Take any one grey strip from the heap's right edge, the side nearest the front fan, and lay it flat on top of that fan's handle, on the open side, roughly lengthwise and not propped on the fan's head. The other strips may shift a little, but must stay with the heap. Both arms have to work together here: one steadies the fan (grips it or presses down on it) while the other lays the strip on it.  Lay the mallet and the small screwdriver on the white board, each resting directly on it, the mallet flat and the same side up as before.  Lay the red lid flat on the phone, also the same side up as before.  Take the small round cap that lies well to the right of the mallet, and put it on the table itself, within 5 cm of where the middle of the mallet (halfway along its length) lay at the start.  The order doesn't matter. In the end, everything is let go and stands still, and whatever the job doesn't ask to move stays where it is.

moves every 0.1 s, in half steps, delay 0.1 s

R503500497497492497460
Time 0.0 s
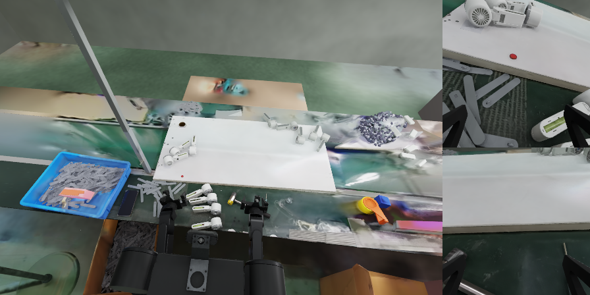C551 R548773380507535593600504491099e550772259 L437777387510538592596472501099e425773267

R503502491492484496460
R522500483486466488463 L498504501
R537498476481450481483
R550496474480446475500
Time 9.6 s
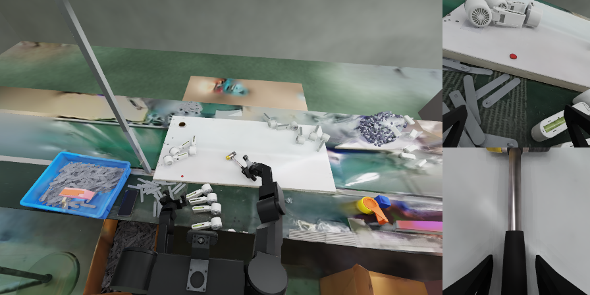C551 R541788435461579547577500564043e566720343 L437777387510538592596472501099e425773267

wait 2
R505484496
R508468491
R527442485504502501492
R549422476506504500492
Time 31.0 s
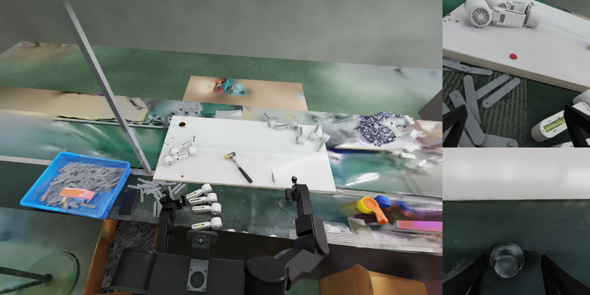C551 R611795387503599515600498492055e604727305 L437777387510538592596472501099e425773267

R488508502
R488508502
R490508501
R494504502
hold
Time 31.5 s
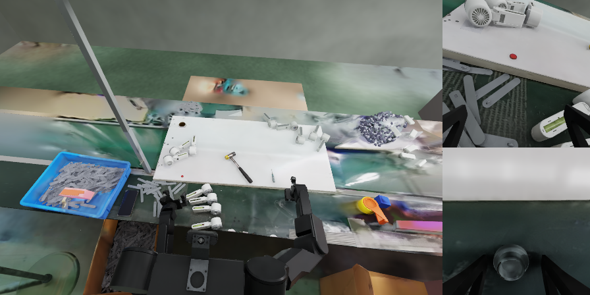C551 R610796388502599514600499493055e603727305 L437777387510538592596472501099e425773267

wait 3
R496502501
R496504499
R496504499501498502460
R497502499500498500460
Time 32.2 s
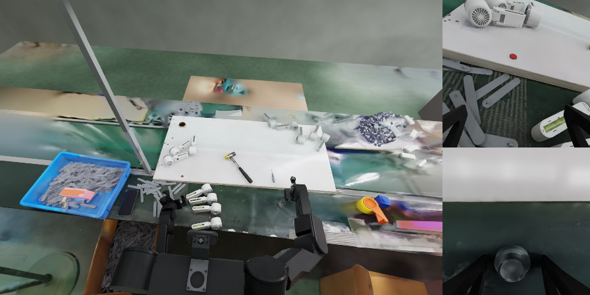C551 R610796388502599514600499493048e603727305 L437777387510538592596472501099e425773267

R499504498498500501471
R499502498498500501480
R501502497500500500480
R499502498500500500480
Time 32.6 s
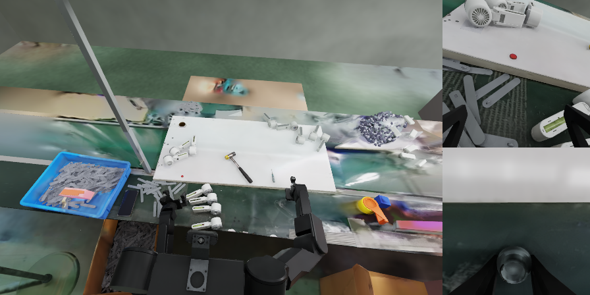C551 R609796388502599514600499493032e603727305 L437777387510538592596472501099e425773267

R500490494
R498478494
R501458491
R510444484
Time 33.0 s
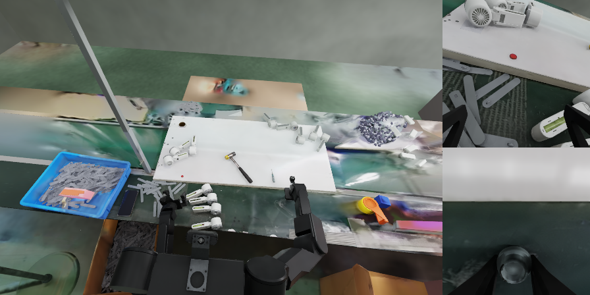C551 R607795388501599513600500494032e603727305 L437777387510538592596472501099e425773267

R514448485
R537452484503504495490
R550466480502506493490e533466477
R551476482502506493490e529468480
